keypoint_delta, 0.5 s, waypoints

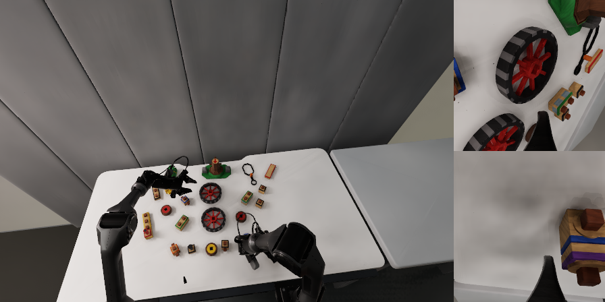R 170 952 296, 54 81 24, -42 1 91, 45. L -190 885 545, 70 66 26, 49 -71 50, 45. Camera 1007, -2 76 65, 100 3 0

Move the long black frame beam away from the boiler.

R491483499501501496498500504 L412515526360614492295533504
